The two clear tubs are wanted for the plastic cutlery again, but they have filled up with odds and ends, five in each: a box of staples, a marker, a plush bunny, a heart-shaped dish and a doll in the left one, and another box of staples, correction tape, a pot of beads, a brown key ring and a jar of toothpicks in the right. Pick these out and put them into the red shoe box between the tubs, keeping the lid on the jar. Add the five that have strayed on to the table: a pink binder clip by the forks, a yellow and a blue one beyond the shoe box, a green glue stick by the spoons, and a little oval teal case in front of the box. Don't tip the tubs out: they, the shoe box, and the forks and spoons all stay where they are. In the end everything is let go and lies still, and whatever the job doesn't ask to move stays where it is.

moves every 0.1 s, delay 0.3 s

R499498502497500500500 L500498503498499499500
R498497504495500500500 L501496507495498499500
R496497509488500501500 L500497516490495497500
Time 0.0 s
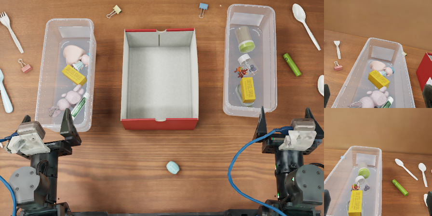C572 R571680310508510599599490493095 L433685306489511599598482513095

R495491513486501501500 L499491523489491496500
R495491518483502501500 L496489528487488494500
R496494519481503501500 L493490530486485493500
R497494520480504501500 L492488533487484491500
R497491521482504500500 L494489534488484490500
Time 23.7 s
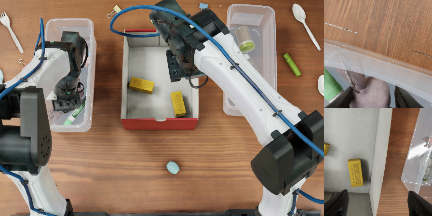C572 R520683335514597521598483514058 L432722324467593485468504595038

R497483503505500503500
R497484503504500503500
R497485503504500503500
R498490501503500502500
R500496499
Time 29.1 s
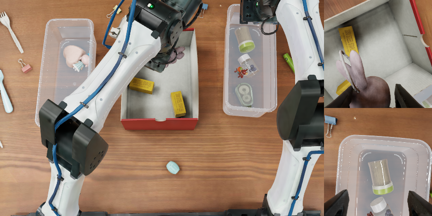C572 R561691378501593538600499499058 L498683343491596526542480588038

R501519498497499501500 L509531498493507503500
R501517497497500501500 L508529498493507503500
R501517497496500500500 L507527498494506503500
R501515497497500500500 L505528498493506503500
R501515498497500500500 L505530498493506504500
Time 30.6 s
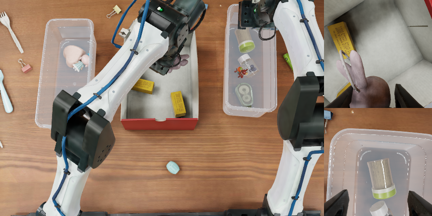C572 R561697378501593537600500499058 L500693345492597521551486585038

R500508499
R500506500
R500503500
hold
L501498501
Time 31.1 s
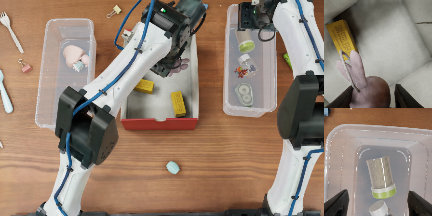C572 R561699377501594535600500499058 L501696344491598518553489584038

L501498501
L501498501
L500498501
L500498501
L500498501
L500498501
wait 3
R501512504 L501513500
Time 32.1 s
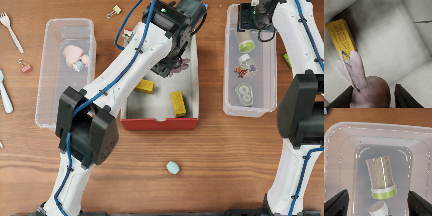C572 R561700377501594534600500499058 L501696344491598518553489584038

R501525508 L503528500
R502539506 L502543496
R501547502496500500500 L500548492497501503500
R501535499495500500500 L499534492497500503500
R500519497497500500500 L498536492497500503500
R500506498 L499541494498499502500
R500503499 L497535493497499503500
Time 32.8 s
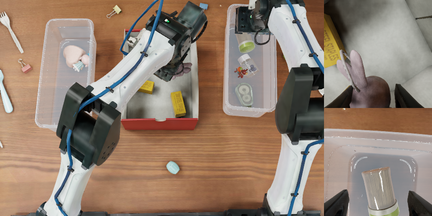C572 R562710381501593537600500499058 L503707346493598521554486583038

R500502498 L494525491496499504500
R500501498 L495514493497499502500
L496509495
R500515499 L495509494
R500530500 L495509494
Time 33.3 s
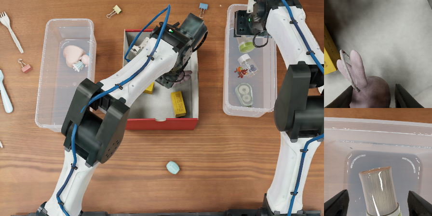C572 R562713380500594535600500499058 L504716345492598520554487583038

R500527497 L496506496
R500525496497500500500 L498512499
R500521497 L499520500
R500515499 L497518499
R500512497 L496513497
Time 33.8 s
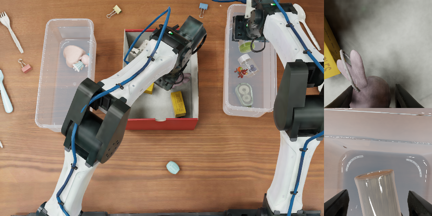C572 R562718381500593537600500499058 L504718344491598519554489583038

R500508498498500500460 L498506499499499501514
R500506499498500500460 L498503500500499501514
R500506498498500500460 L498503500500500501507
R499506498498500500460 L498503500
R499506498498500500460 L498503500
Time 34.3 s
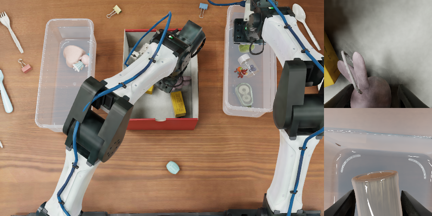C572 R562722380501593536600500499044 L504722344491598519554489583047

R499505498 L498502500
R499505498 L499502500
R499505499
R499503500 L501493503502500499500
R500501500500500500490 L503485506503500498500
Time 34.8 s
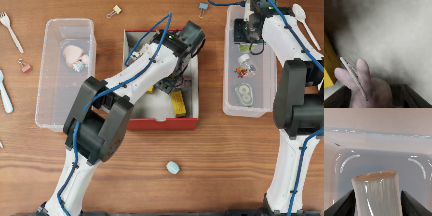C572 R562722380501593536600500499044 L504723344491598519554489584051

R499487507504500500490 L506466509505500496500
R499474513507500500490 L508447513508500495500
R497452512508500501490 L508426514508503494500
R495431512508499501490 L505411513508506493500
R495435514510499501490 L505424513509505493500
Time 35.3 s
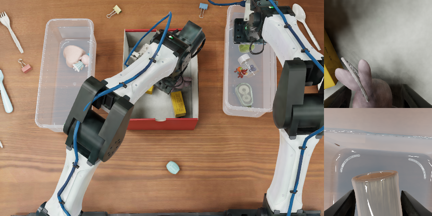C572 R562722380501593536600500499044 L503723344491598518554490584051

R497421515514500499490 L500427507508511492500
R498411509513500497490 L491432498503517494500
R498416510514501497490 L492444499502515495500
R497427515517500498490 L499453506506510493500
R495432508515501496490 L495460501505510494500
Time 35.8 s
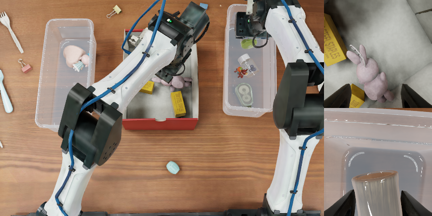C572 R562713379500595531600500500044 L503704344492598519560489580051

R493430503512501495490 L487462494502512495500
R490420502514501494490 L480460490500513495500
R493425507516501495490 L483465492501510495500
R487433499514502494490 L479469490501513495500
R480442489511503493490 L472472485500516496500
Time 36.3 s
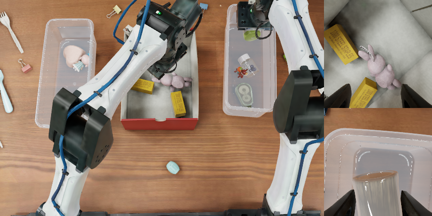C572 R560700379502594534600497501044 L499695343496598518570490571051

R469447485512503492490 L464474482500518496500
R463448486514503492490 L461474484502518495500
R465453484514504492490 L462477484502518495500
R469466486512505492490 L464480483502519496500
R472475487511505493490 L464483483502519496500
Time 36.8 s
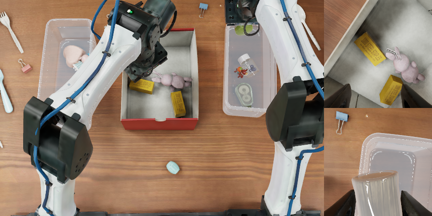C572 R550690377508592538599490503044 L487691337498599513579494560051

R471477492512505493490 L464484483502520496500
R470474495513505494490 L464484483502520496500
R467471495514505494490 L464484483502520497500
R466472493513505494490 L464484483502520497500
R466473493513505495490 L465485483502520497500
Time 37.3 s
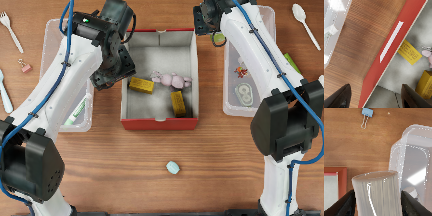C572 R534688371516589542598480504044 L469690329500600509589496545051

R470483493512505493490 L464486482501520497500
R473493491511505492490 L464487481501520498500
R476500490509505491490 L465488481501520498500
R484504493509504492490 L468494483500520498500
R492504498510504493490 L473498486500519498500
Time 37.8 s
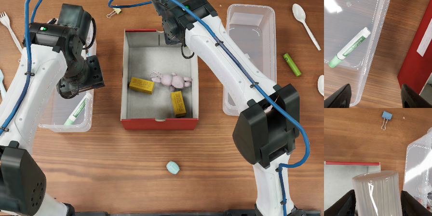C572 R518688365523584549596472504044 L452690323501600505596498527051

R499500501510504495490 L481500488500517497500
R503496502508504496490 L487501491501515497500
R503492502507503497490 L491502494501513497500
R502489502507503498490 L494502496502511498500
R501489502506502499490 L495502499502509498500
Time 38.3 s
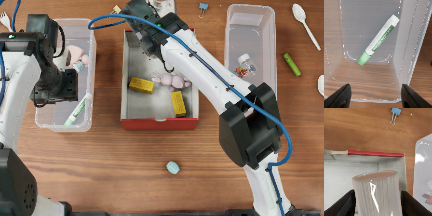C572 R511694362530580551593464502044 L439693317501600498600499508051

R500489502506502499490 L495501498502507498500
R500490502506502499490 L495500499502506498500
R500490502506502499490 L496501500502505498500
R500489502506502499490 L497502501502505498500
R500488501506502499490 L498504500501505499500
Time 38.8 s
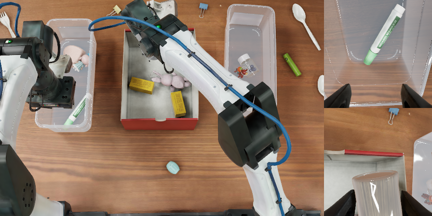C572 R511695362532580552593463501044 L436697315501600495600499497051

R500488501506501499490 L498503500501504499500
R500489501505501499490
R501489501504501500490 L499498501
R501488501503501501490 L499497501
R501489501503501501490 L499497501
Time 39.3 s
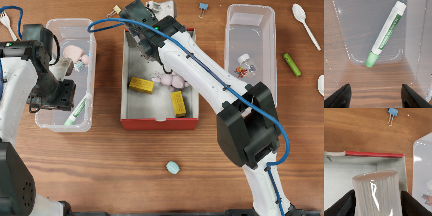C572 R511695362533578553592461500044 L436699314501600495600498491051

R500490500 L499497501
R500491500 L500497501
R499492500 L501497501
R499494500 L501497501
R499498500 L501497501
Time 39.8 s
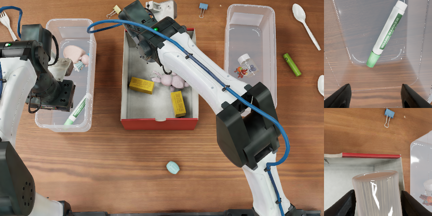C572 R512695363535577554592460498044 L435699314501600495600498490051

L501497501
L501497501
L501497501
L501497501
L500497501
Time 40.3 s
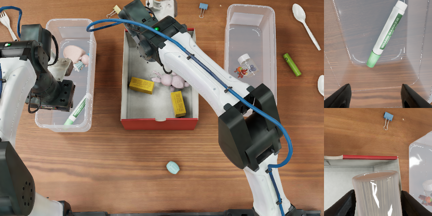C572 R511693363534576555592461497044 L435699314501600495599498490051

L500498501
L500498501
hold
hold
hold
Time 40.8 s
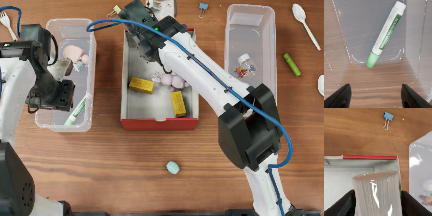C572 R511693363534576555592461497044 L435699314502600496599498490051

R500513501 L501514502502499498500
R501527502 L503529503504499497500
R503528499 L504529497500499497500
R506535498497500498490 L504533492498500497500
R505541501497500499490 L504538497499500497500
R506537498496500498490 L503532493497500497500
R506542498495500497490 L503522490494500498500
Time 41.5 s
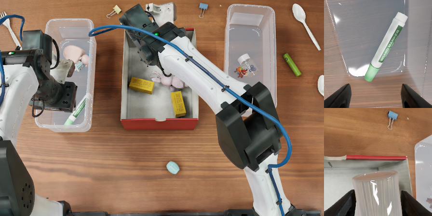C572 R511698364532575557593463496044 L436705317504600503600497491051

R505547500495500497490 L502515492494500499500
R507547499494500496490 L501513493495500499500
R508541496493500495490 L501513493495500499500
R508530496493500496490 L501513493495500499500
R507523498495500497490 L501511494495500499500
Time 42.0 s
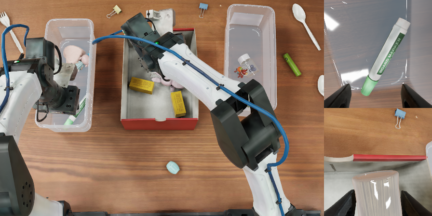C572 R510705365530574560594466495043 L436711318506600506599495491051

R506522498495500497490 L500506497
R506522498495500497490 L500502499
R506522498495500497490
R506525499495500497490 L500508500
R505523500496500498490 L500514500
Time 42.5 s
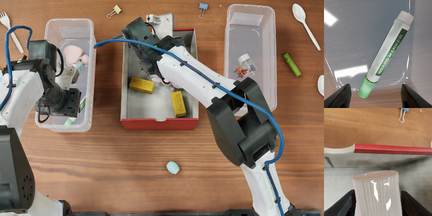C572 R510709364531575559593465495043 L436714316507600501599494491051

R503518501 L500518498
R501513502 L500516497
R500511502 L500513498
R501509501 L500509499
R501507501 L500508499
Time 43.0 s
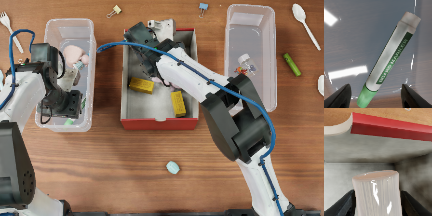C572 R511716364533576556592462496043 L436718316507600501599493491051

R501505500 L500508500
R501504500 L500510500
R501504500 L500509499
R501504500499499500514 L500506499
R501504500499499500513 L500503499
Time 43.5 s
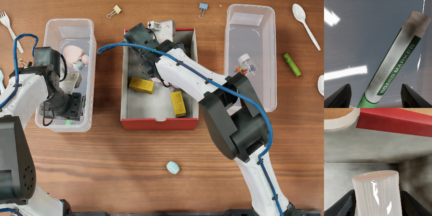C572 R511718364533576556592462496043 L436722316507600501599493491051

R501503500499500500511
R501502500
hold
hold
L500501500501500500460
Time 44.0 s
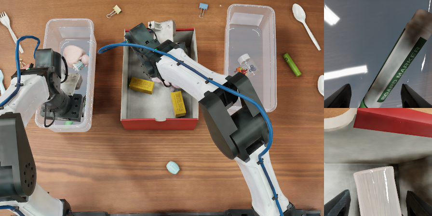C572 R511719365533576556592462497055 L436724316507600501599493491051

L500500500501500500460
L500500500500500501471
L500499500500500501483
L500499500500500501483
L499499500500500501483
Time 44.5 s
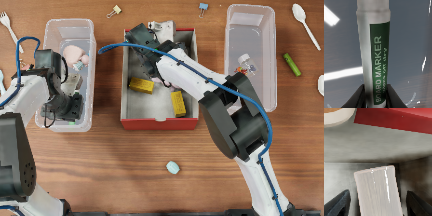C572 R511719365533577555593462497055 L437724316507600501599493491018

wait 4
R497492503502500501500
R496484505504500502500
R494469508505500503500 L500498501
R492455510507500504500 L500497502
R490447513509500506500 L500497503502500500490
R492438510508500507500 L499491509504500500490
R495430506506500507500 L499485514506500501490
R495424506505500508500 L499479520509500501490
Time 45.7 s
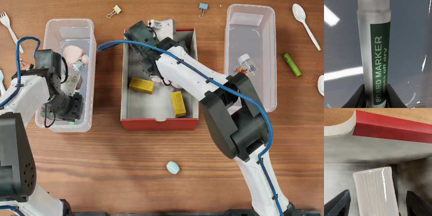C572 R511717365533577555592462497055 L437724316507600501599493491018

R497416506505500510500 L500459526509500501490
R499412504504500511500 L502440529509501500490
R506424501502499511500 L502434528510503501490
R511438500502499511500 L502438523510506501490
R516452496499499509500 L503445514508508502490
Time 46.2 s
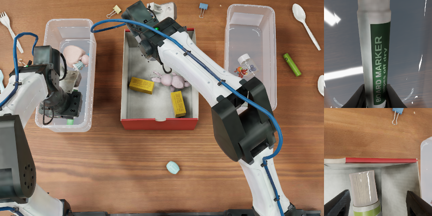C572 R511699365532579551593463499055 L436719317506600501599494491018

R519464495498498508500 L503447510507510502490
R520470496499497508500 L503445509507512502490
R522473494499497507500 L503446509507513503490
R526479492497496506500 L511449510506517503490
R528485491496496506500 L518451510504522504490
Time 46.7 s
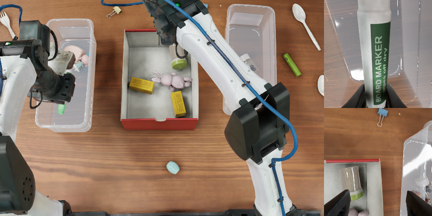C572 R518686365528584546595469499055 L436701321505600503599495487018

R529488491495495506500 L529460512505524504490
R529487491496495506500 L535472515505525504490
R528485491497495506500 L540488513503524504490
R527485491497495506500 L541495513503523503490
R526482495498494507500 L542497512503522503490
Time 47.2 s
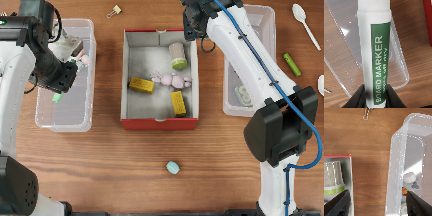C572 R530684364522589540597475501055 L440682322501600504594500466018

R525480496499494507500 L542496512504522503490
R524486497497494506500 L543496512504522503490
R522490498496494505500 L543496512504521503490
R519495497496494505500 L544496512504521503490
R518501498496494505500 L544496512504521503490
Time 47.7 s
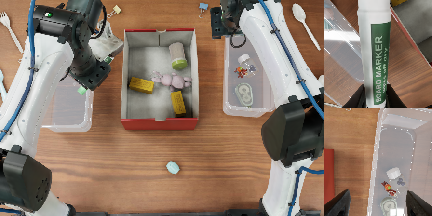C572 R546683363516593532598482503055 L459679326499600507578505437018

R516510495494494505500 L543499511504522503490
R516517492492494505500 L543502510504522502490
R513525492491494505500 L537514506502522503490
R509530492491494504500 L530521503500521503490
R503525494494495504500 L520519502500516503490
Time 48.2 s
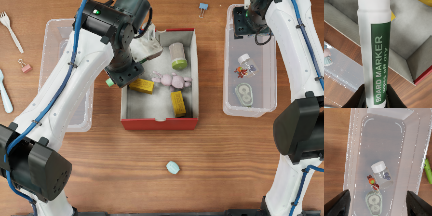C572 R556684362512596526599486506055 L475679330497599511559511420018

R498520497497496503500 L513522500499513503490
R496516499498496503500 L509523500499511503490
R497515499498497503500 L508524500499510503490
R498514499498497503500 L507522499498509502490
R498513499499498502500 L507519499499508502490
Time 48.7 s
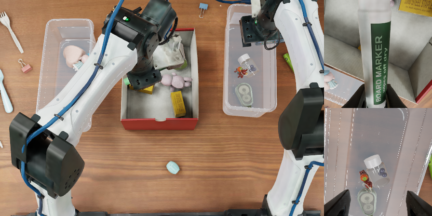C572 R562693360508598517599490511055 L485685332497599514539514409018

R497511499499498502500 L506516498499507501490
R496509499499498502500 L505515498499506501490
R496509499499498502500 L504514498498505501490
R496509500 L504513498499505501490
R497509499 L505513499499504501490
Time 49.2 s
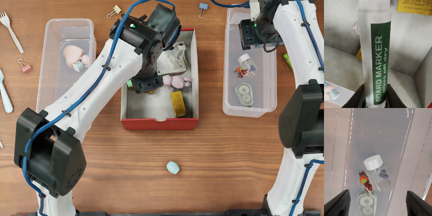C572 R562697360506599515599492512055 L487691332496599514531515406018

R497507499 L504511498498504501490
R497506499 L505508498499503501490
R497505500 L505508498499503500490
R497504499 L504507498
R497504499 L504506498
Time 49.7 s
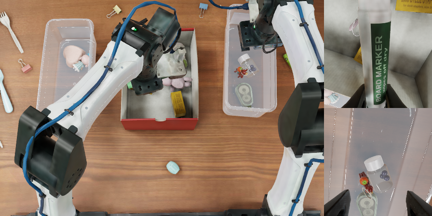C572 R562699360506599514599492512055 L486694332496599514529515405018

R497504499 L504505499
R498502500 L504505499
R498501500 L503504499
L502503499
hold
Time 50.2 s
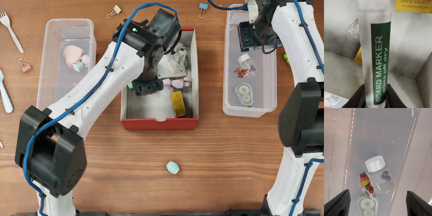C572 R561700360505599514599493513055 L487695332496599514527515405018

hold
hold
R500500500500496500492 L499511500
R500500500500492499492 L497521501
R500504501499485498500 L495529499
R501508502499479497500 L494530499
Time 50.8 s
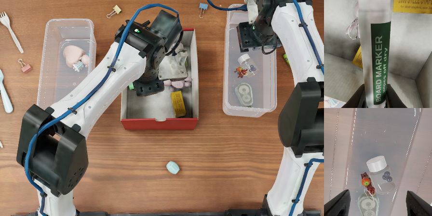C572 R561700360504599514599494514053 L488696332496599514526515405018

R501521505499482498500 L492530499
R501534506499486498500 L492529499
R501536503498492499500 L493518499
R501530500497496499500 L494508500
R501515500 L495501502
